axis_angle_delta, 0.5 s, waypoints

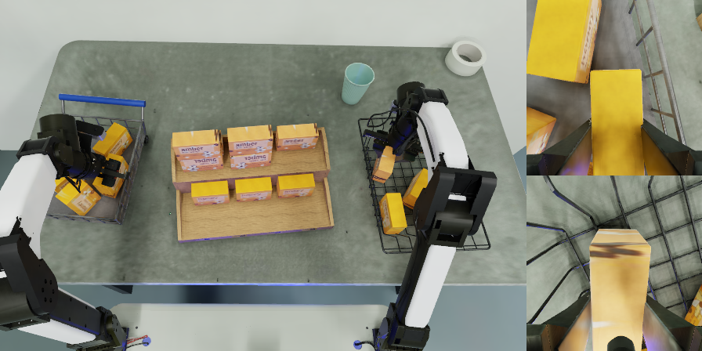R 441 -348 58, 1 0 -100, -34 -94 0, 34. L 366 350 100, 33 -9 -94, -27 -96 0, 33. Camera -10 1 883, 43 -2 -90, 0 -100 3

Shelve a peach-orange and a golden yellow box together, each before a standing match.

right position: 0.0 0.1 2.2; rotation: 0.14 0.01 0.99 0.5; gripper: 1.9
left position: 0.1 0.0 4.3; rotation: 0.68 -0.71 -0.17 0.6; gripper: 1.9
